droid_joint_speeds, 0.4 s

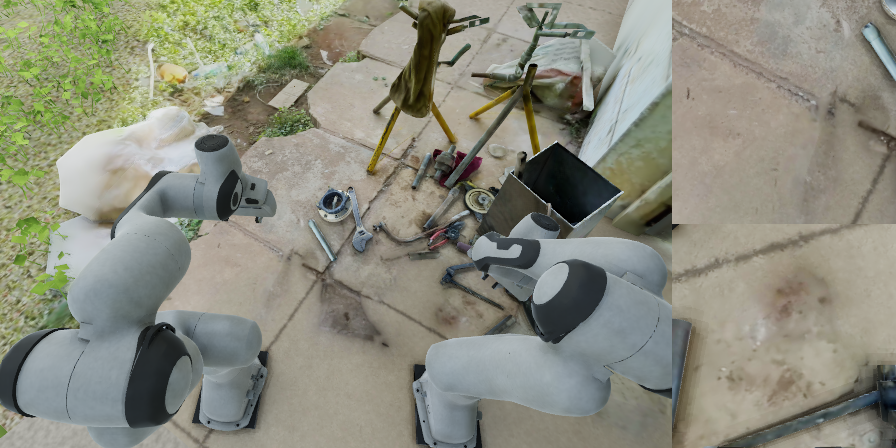R joints 9 -16 -38 -166 -12 144 -106, 288 -427 152, -11 11 -99, 71 70 0, 26. L joints -1 -38 0 -158 -1 120 44, 333 299 324, 1 -1 -100, 2 -100 1, 78. Camera -196 8 1134, 55 3 -83, 8 -100 1

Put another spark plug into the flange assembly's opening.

[-0.20, 0.02, -0.27, 0.08, 0.00, -0.26, -0.28, 0.68, 0.00, 0.00, 0.00, 0.00, 0.00, 0.00, 0.00, 0.00]
